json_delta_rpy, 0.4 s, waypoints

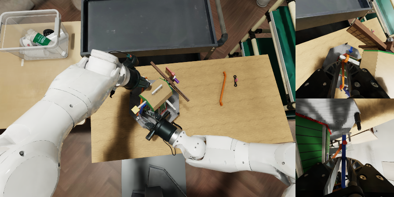R 422 42 139, 61 76 -23, -73 65 19, 10. L 538 34 190, 13 -47 -87, -44 -82 38, 7. Camera 308 22 861, 24 -1 -97, -4 -100 0

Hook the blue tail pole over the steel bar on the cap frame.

{"right": {"position": {"x": -0.1, "y": 0.1, "z": 0.1}, "rotation": {"roll": 0.4, "pitch": 0.5, "yaw": -0.1}, "grip": 0.33}, "left": {"position": {"x": 0.1, "y": 1.2, "z": 0.2}, "rotation": {"roll": -0.2, "pitch": -0.1, "yaw": 0.1}, "grip": 0.00}}
